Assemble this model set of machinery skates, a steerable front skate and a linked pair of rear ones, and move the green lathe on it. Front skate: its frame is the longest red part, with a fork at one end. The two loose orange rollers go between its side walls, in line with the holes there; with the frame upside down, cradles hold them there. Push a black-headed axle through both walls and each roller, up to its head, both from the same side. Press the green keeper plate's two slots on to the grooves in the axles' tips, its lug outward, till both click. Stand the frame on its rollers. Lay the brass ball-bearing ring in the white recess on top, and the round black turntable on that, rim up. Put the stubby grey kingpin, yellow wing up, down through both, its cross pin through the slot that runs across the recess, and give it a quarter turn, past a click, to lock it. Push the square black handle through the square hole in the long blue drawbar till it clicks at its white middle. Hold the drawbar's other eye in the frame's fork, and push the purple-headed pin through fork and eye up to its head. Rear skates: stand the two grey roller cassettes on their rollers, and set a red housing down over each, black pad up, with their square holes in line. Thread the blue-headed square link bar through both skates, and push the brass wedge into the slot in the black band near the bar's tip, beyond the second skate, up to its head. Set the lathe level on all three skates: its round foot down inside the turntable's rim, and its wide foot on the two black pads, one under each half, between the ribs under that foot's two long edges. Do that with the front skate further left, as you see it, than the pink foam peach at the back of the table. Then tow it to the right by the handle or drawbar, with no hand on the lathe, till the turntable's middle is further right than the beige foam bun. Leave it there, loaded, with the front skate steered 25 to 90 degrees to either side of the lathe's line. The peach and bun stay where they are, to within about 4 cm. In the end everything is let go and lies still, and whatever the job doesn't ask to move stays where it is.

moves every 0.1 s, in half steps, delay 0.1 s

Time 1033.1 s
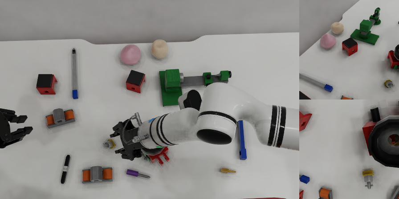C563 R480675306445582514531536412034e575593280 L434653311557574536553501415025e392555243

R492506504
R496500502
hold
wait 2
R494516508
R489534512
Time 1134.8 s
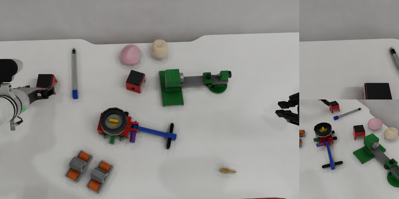C563 R573654320439575527540500592017e627574248 L424684350499577564600501500056e411585259

L503520528
L503520526
L503512518
L503510514
L501510512
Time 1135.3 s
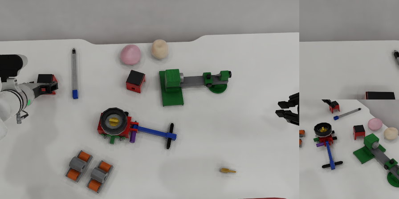C563 R573654320439575527540500592017e627574248 L424688356499577564600500501056e418587265

L503510512
L502506510
L504506510e518508507
L504508510e524506511
L504508508
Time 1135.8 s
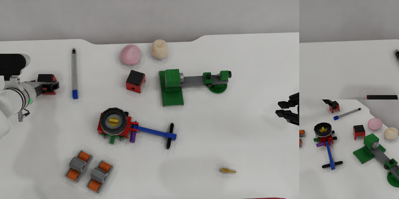C563 R573654320439575527540500592017e627574248 L424691358499577564600500502056e423587269

L504502506502504502491
L504498504502502502491
L502500502500500500460
L500502498498500500460
L500502498500502502460
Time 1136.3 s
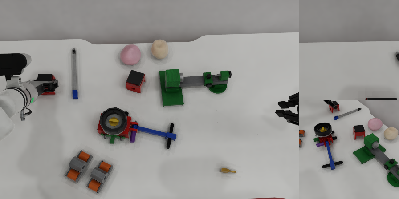C563 R573654320439575527540500592017e627574248 L425691359499576565600500501044e425588270

L500502498500500502460
L500502498500498498460
hold
hold
hold
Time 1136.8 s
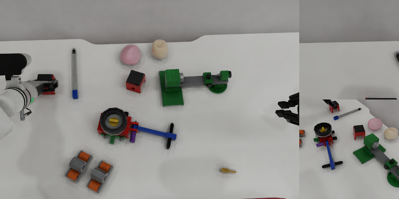C563 R573654320439575527540500592017e627574248 L425691359499576565600500501044e425588270

hold
hold
hold
L502484498
L502468496
L509458478496486498490
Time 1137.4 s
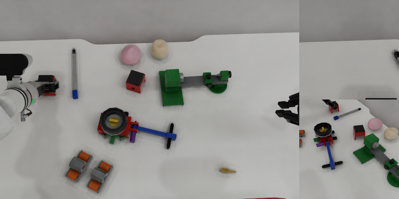C563 R573654320439575527540500592017e627574248 L426689358500577564600501500044e422588267

L514458459494474498490
L517472471496482498490
L516482465496480500490
L520482451496470498490e503528474
L528486459496480498490e505526480
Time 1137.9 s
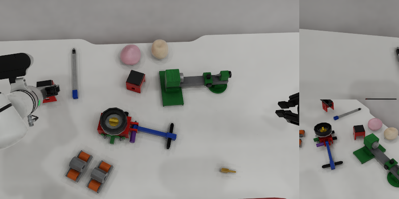C563 R573654320439575527540500592017e627574248 L429684348488580559598500519044e416591260

L528490457496478498490
L524486449496470500490
L528490459498478498490
L528488459498478500490
L524486447498470502490e529510515
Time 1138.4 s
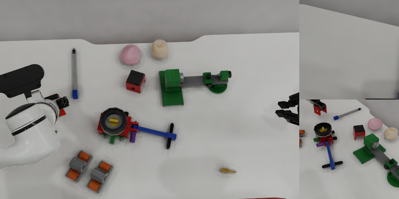C563 R573654320439575527540500592017e627574248 L436682336477582552591500540044e420597257

L530488459500478500490e523500521
L528486463500480502490
L526486449500470504490
L530490459500478502490
L530488459502478502490e535500524
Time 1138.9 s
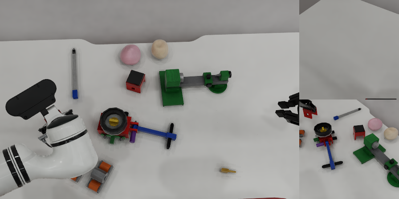C563 R573654320439575527540500592017e627574248 L442679322464583543579502562044e428600260

L528484451506470504490e545498526
L530490461502482504490
L528490459502480504490
L522488451506472506490
L528490459504480504490e545498518
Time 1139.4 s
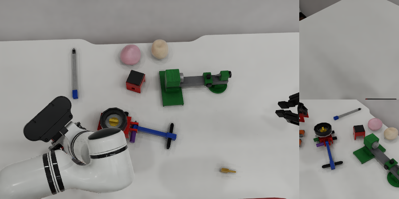C563 R573654320439575527540500592017e627574248 L448677310452580536562502578044e439602263

L521494467504482504490e537488524
L513494473506484506490
L515498473504486504490
L513498479502488504490
L511496484504490502490e523486519
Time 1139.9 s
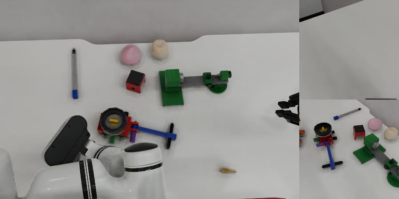C563 R573654320439575527540500592017e627574248 L453676300444577530548501588044e449603264

L506504492504494502490e513480523
L500508502
L500512504
L502514500500498500490
L500514500e509484516
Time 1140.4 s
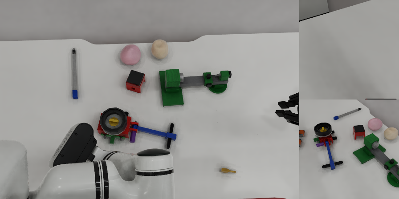C563 R573654320439575527540500592017e627574248 L454678298442576529546501589044e452602266

L500508502e507480520
L498498510
L496498508
L498500506
L498500506
